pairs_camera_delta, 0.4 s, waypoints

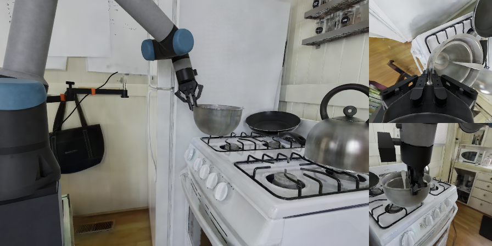R 38 -72 818, 26 96 8, 95 -24 -22, 8. Camera 223, 3 -99 -16

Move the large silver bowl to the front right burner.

position x=+5 y=-13 z=-6 rotation rx=+0.4 ry=+0.1 rz=-0.6 grip=-8
